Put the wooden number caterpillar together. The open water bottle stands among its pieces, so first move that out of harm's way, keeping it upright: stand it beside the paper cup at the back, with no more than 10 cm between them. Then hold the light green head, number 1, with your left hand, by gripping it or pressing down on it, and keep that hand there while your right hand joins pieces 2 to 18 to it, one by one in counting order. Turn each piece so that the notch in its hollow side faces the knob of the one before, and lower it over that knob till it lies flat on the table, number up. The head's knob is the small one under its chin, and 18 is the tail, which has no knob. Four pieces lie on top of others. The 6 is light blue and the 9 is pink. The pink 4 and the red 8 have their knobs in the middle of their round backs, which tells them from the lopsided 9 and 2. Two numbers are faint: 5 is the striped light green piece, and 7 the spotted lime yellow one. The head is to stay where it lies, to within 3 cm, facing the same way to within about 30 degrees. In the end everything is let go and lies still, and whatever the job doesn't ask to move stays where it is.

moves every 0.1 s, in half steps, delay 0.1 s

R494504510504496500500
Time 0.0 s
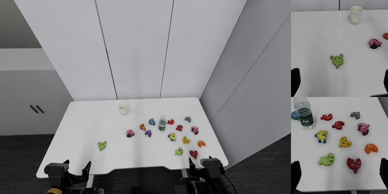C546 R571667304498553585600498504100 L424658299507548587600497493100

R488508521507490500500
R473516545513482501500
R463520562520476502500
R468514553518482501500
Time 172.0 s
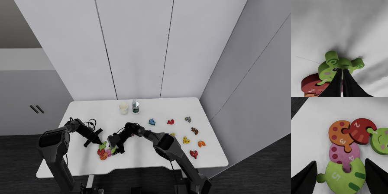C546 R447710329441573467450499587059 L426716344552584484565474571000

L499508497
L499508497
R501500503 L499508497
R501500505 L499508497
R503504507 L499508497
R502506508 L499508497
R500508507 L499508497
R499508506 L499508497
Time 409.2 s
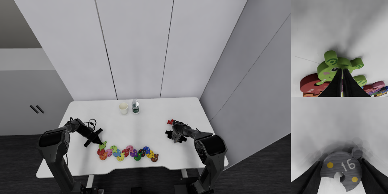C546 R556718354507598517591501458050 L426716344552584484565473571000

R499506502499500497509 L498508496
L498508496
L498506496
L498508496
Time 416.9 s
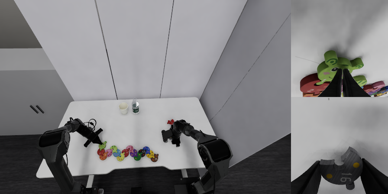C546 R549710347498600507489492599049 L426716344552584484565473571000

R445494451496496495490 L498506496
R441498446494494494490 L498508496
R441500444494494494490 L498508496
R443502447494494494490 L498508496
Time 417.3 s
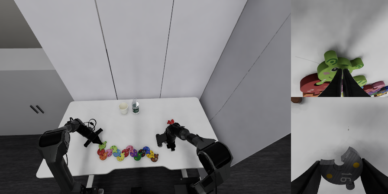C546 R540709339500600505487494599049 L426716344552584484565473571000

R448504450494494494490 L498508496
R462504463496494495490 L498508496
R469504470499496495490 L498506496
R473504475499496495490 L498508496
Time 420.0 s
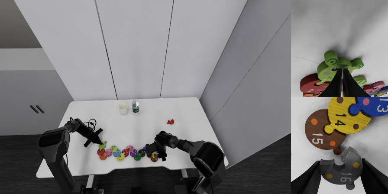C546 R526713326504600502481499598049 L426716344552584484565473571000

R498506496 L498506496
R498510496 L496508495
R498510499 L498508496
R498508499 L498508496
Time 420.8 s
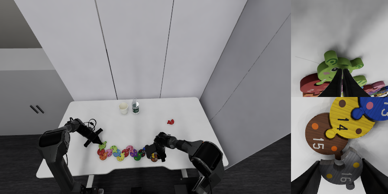C546 R525714326504600502481499598049 L426716344552584484565473571000

L498508496
L498508496
L496508495
R500502500 L498508496
R500506500 L498508496
R500508500 L498506496
R500508500 L498506496
R500508500 L498508496
R500506500 L498508496
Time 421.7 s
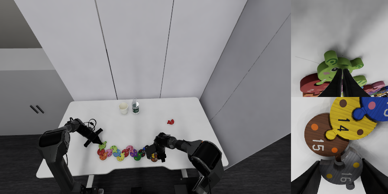C546 R526716326504600502481499598049 L426716344552584484565473571000

R500504500 L498508496
R500504500 L498508496
R500506500 L496508495
R500506500 L496508495
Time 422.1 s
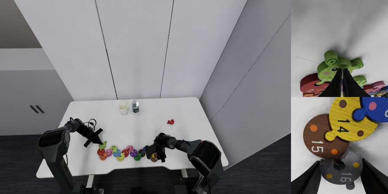C546 R525716326504600502481499598049 L426716344552584484565473571000

R500508500 L498508496
R500508500 L498508496
R500506500 L498508496
L498506496
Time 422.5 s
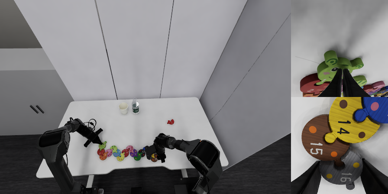C546 R525718326504600502481499598049 L426716344552584484565473571000

L498506496
L498508496
L498508496
L496508495
L498508496
L498506496
R500504500 L498506496
R500508500497500501490 L498508496
R500506500496500502490 L498508496
R500504500495500504490 L498508496
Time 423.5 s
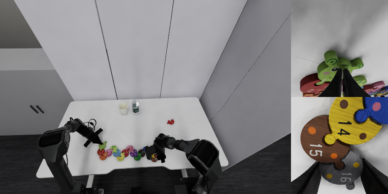C546 R526718326504600502480499598049 L426716344552584484565473571000

R500502500497500505514 L498508496
R500502500498500503507 L498508496
L498508496
L498508496
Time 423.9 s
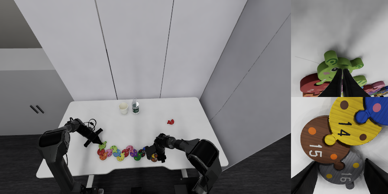C546 R525719326503600501480500598057 L426716344552584484565473571000

L498508496
L498506496
L496508495
R500492500502500501500 L498508496
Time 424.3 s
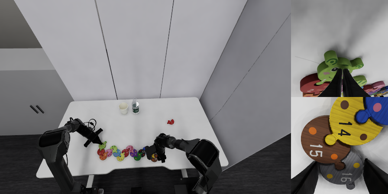C546 R525719326502600500480500598056 L426716344552584484565473571000

R500484500502500504500 L498508496
R499470502508500507500 L498508496
R499456502512500512500 L496508495
R502456513512508512520 L498506496
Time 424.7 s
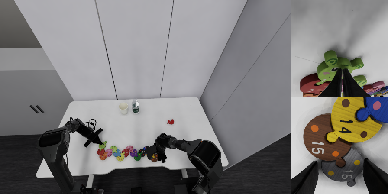C546 R526717325501600502480498598056 L426716344552584484565473571000

R507464520509514508520 L498506496
R513464536507528509511 L498508496
R518460544507536509500 L496508495
R522458557507544509500 L498508496
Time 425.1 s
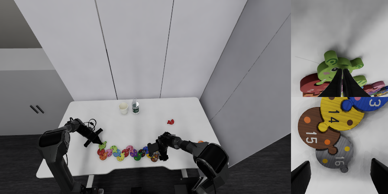C546 R527713328497600506486494599075 L426716344552584484565473571000

R521460562505548508500 L498508496
R525468564503548507500 L498508496
R528476563500550504500 L498506496
R529486564498550503500 L498506496
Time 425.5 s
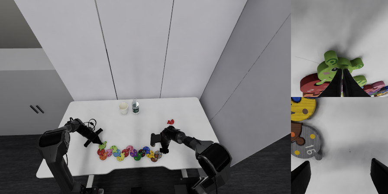C546 R532708339495599511514490599075 L426716344552584484565473571000

R531490565495550504500 L498508496
R533490566497548505500 L498508496
R532490568497548505500 L496508495
R532490571498548503500 L498506496
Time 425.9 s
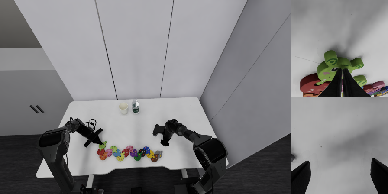C546 R537708350495599510539492592075 L426716344552584484565473571000

R534490572498550503500 L498508496
R536488573500550504500 L498508496
R536488575500550504500 L498508496
R535488577500548507500 L498508496
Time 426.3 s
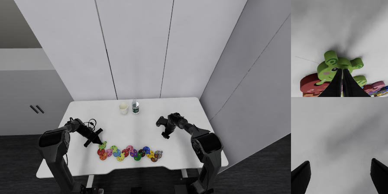C546 R543708362496599511562494578075 L426716344552584484565473571000

R537488578500548507500 L496508495
R536492575500548507500 L498506496
R533494569501544505500 L498506496
R525494555500534504500 L498508496
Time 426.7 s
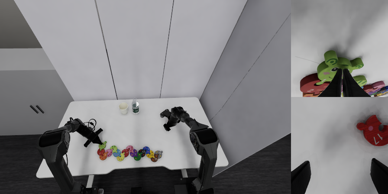C546 R549708375496599512580496560075 L426716344552584484565473571000

R520496545501528503500 L496508495
R517496538501524503500 L498508496
R513496533501520503500 L498508496
R513496529501518503500 L496508495
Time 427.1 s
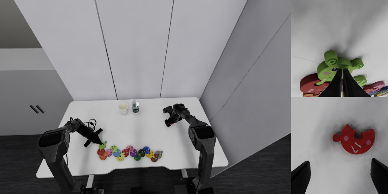C546 R553710382496599513588497547075 L426716344552584484565473571000

R510494522499514502500 L498506496
R505490515499510502500 L498508496
R503490514499510502500 L498508496
R504490516502510501500 L498508496
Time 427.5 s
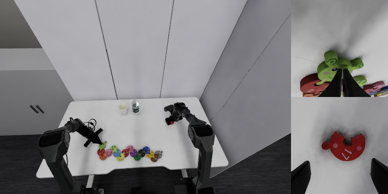C546 R555711385496599513591498541075 L426716344552584484565473571000

R506492517502510501500 L498508496
R508492519502510501500 L498506496
R505490515502508501500 L496508495
R503488511502506501500 L498508496
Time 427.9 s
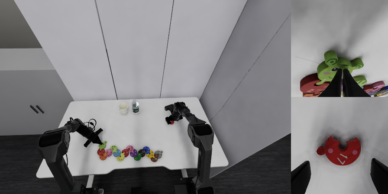C546 R556712387496599513592499538075 L426716344552584484565473571000

R500486507 L498508496
R500486504 L496508495
R500486504 L496508495
R498486503 L498508496
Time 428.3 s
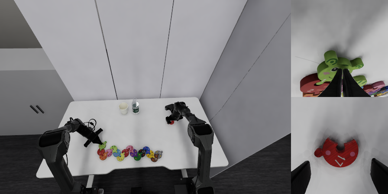C546 R556712388496599513593499537075 L426716344552584484565473571000

R498488503 L498506496
R499492502 L498506496
R499494502 L498508496
R499496502 L498508496
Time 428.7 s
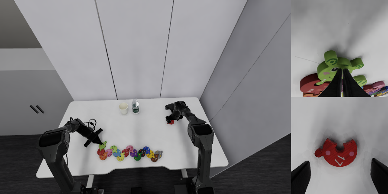C546 R556711388496599513593499536075 L426716344552584484565473571000

R499496502 L498508496
L496508495
L496508495
R490508508 L498508496
R480520514498498499500 L498506496
R480536514496496500500 L498508496
R484550504491496499500 L498508496
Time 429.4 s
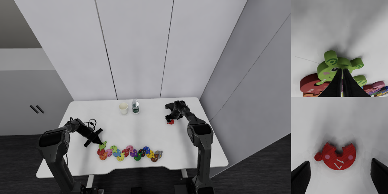C546 R555711390496599514594499535075 L426716344552584484565473571000

R489544498491496499500 L496508495
R492532498494498499500 L498506496
R492522498 L498508496
R492516498 L496508495
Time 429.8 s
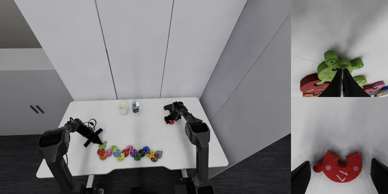C546 R555717391496599511594500535075 L426716344552584484565473571000

R494514499 L498508496
R495512497 L498508496
R495512497 L498508496
R495510497497498498492 L498508496
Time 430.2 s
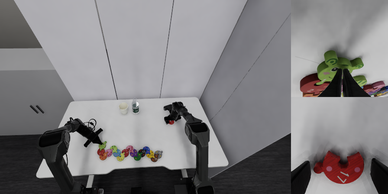C546 R554717390496599510593500535075 L426716344552584484565473571000

R495510497497498498492 L496506495
R495508497498498499485 L498506496
R499504497498498499485 L498508496
R501502498498498499485 L498508496
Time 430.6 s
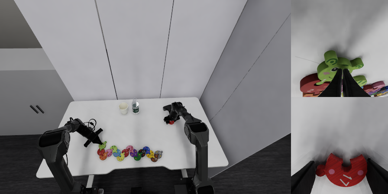C546 R553718391496599510593500536062 L426716344552584484565473571000

R501502498498498499485 L496508495
R501502498500500500492 L498508496
R501502498500500500492 L498508496
R501494498500500500492 L498508496
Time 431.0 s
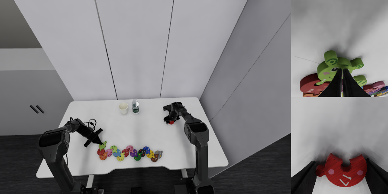C546 R553718391496599510593500536060 L426716344552584484565473571000

R501486498502500501490 L498506496
R501472498504500500490 L496508495
R501458498509500501490 L498508496
R501462498506500501490 L498508496
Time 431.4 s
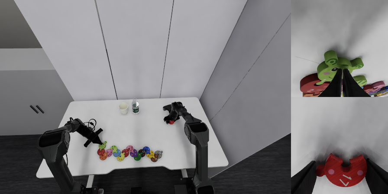C546 R553717391496599510593500536060 L426716344552584484565473571000

R501474498 L496508495
R501488498 L496508495
R501490498 L498508496
R501490498 L498508496
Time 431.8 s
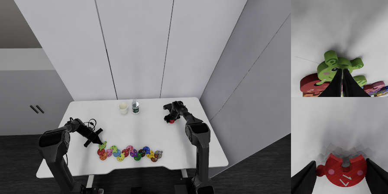C546 R553714391496599512593500536060 L426716344552584484565473571000

R500490500 L496506495
R500492500 L498506496
R501494498 L498508496
L496508495
L498508496
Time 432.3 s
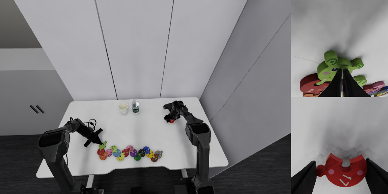C546 R553713391496599513593499536060 L426716344552584484565473571000

L498508496
L496508495
R498498492500494500490 L498506496
R495494485501488498490 L498508496
R490488473501476498490 L498508496
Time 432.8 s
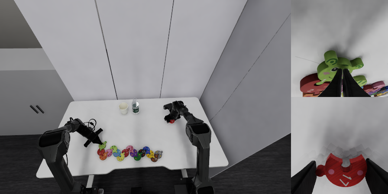C546 R554713389496599512593499537060 L426716344552584484565473571000

R487484464499468497490 L498508496
R480484455499458497490 L498508496
R475484452501452498490 L498508496
R472490449501450498490 L498506496
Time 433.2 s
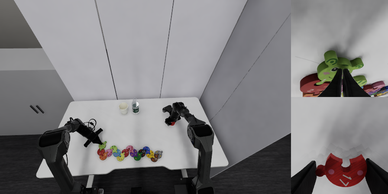C546 R552710382496599509585499553060 L426716344552584484565473571000

R472494449501448498490 L496508495
R472498449501448498490 L498508496
R474500450499448497490 L498508496
R473500451501450498490 L498506496
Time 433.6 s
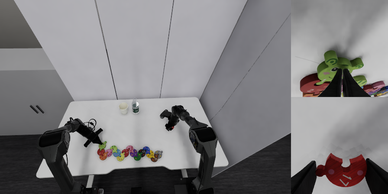C546 R549709372495600505566499575060 L426716344552584484565473571000

R473500451500450500490 L498508496
R473502451500448500490 L498508496
R473502451500448500490 L496508495
R474502450502448501490 L496506495
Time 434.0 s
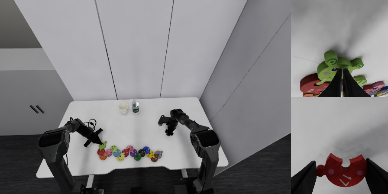C546 R546709362495600502542501591060 L426716344552584484565473571000

R476502451502450501490 L498508496
R475502452502450501490 L498508496
R475502452502450501490 L498508496
R475502452502448501490 L496506495
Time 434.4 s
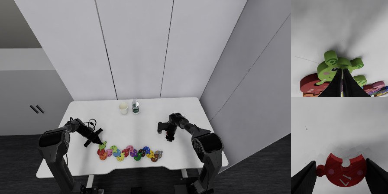C546 R543709353495600499514502599060 L426716344552584484565473571000

R475502452502448501490 L498508496
R475502452502448501490 L498508496
R475504452503450502490 L498508496
R477504453503450502490 L498506496
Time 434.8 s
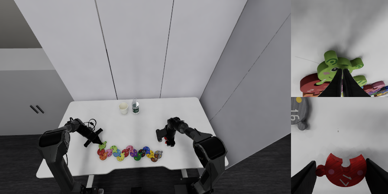C546 R540709344495600497485502599060 L426716344552584484565473571000

R477504453503450502490 L498508496
R477504456502450501490 L498508496
R480504460501456503490 L498508496
R482504471501466503490 L498508496
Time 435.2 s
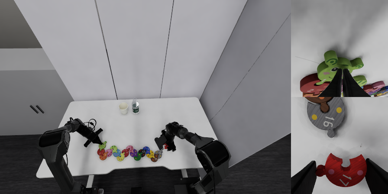C546 R537709336496600496461502592060 L426716344552584484565473571000

R486504477502472504490 L498508496
R486504480503478502490 L496508495
R489504484503482502490 L496508495
R489508491502490501490 L498508496
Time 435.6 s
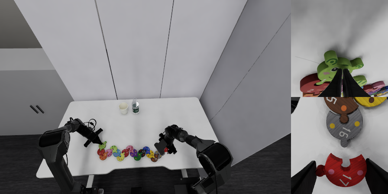C546 R536709331496600495444501583060 L426716344552584484565473571000

R490514497502494501490 L498506496
R491516499 L498506496
R491518499 L496508495
R491518499 L496508495
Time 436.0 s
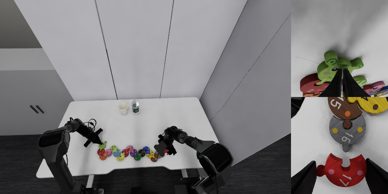C546 R535710330495600496441500581060 L426716344552584484565473571000

R494518499 L498508496
R494514499 L498508496
R496512500 L498508496
R496512500 L498508496
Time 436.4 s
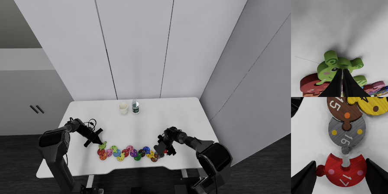C546 R534711330495600497440500580060 L426716344552584484565473571000

R496510500 L496508495
R496510500 L496508495
R498508499 L498508496
R498506499 L498506496
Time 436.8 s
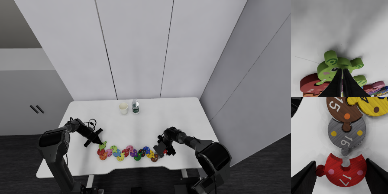C546 R534711330496600496440500580060 L426716344552584484565473571000

L496508495
L496508495
L498508496
L498508496
R498500499 L498506496
R497502498 L496508495
R497504498 L498508496
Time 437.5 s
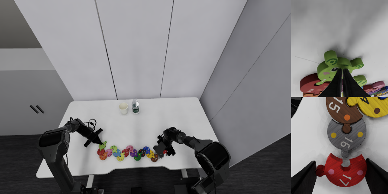C546 R534712330495600496440500580060 L426716344552584484565473571000

R497506498 L498508496
R497508498 L498508496
R498508499 L496508495
R498506499 L496506495
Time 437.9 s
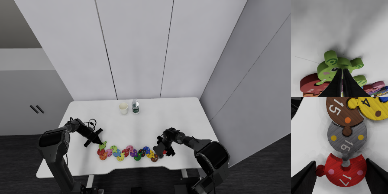C546 R533713329496600496440500580060 L426716344552584484565473571000

L498508496
L498508496
L498508496
L496508495
L496506495
L498506496
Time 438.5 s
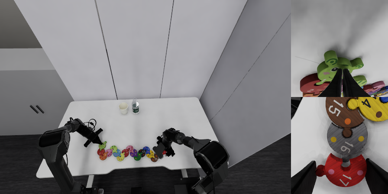C546 R533714329495600496440500580060 L426716344552584484565473571000

L498508496
R500504500 L498508496
R500506500 L498508496
R500508500 L496508495
R500510500 L496508495
R500508500 L498508496
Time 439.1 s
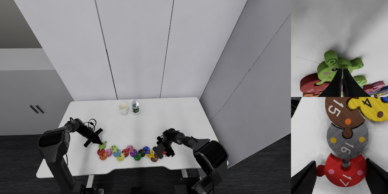C546 R533715329495600496440500580060 L426716344552584484565473571000

R500506500 L498506496
R499504502 L496508495
R500504500 L496508495
R500506500 L498508496
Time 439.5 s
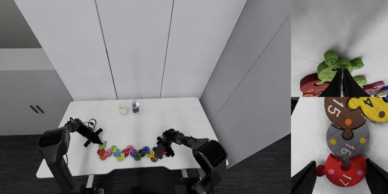C546 R533716329495600496441500580060 L426716344552584484565473571000

R500506500 L498508496
R500508500 L496508495
R500508500 L496508495
R500504500 L498508496
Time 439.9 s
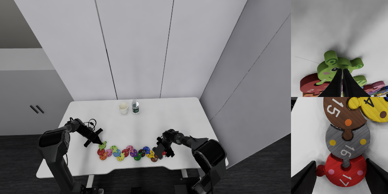C546 R533717329495600496441500581060 L426716344552584484565473571000

L498506496
L496508495
L496508495
L498508496
L498508496
L496508495
L496508495
R500504500499500502490 L498508496
R500508500498500503490 L498508496
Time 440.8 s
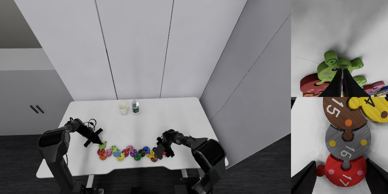C546 R533717329495600496441500581060 L426716344552584484565473571000

R500508500 L496508495
R502506501497498505490 L496506495
R503502502498500503514 L498508496
R503502502499500502507 L498508496
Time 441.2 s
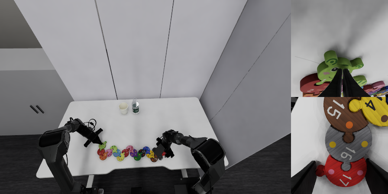C546 R532718329493600495440500580062 L426716344552584484565473571000

R503502502 L498508496
R505502503 L496508495
R503500502 L496508495
L498508496
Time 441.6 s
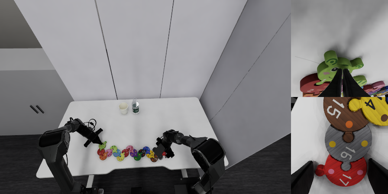C546 R532718329493600495440500580068 L426716344552584484565473571000

L498506496
R502492501502500501500 L496508495
R502484501505500503500 L498508496
R500470500510500506500 L498508496
R498456503515500509500 L498508496
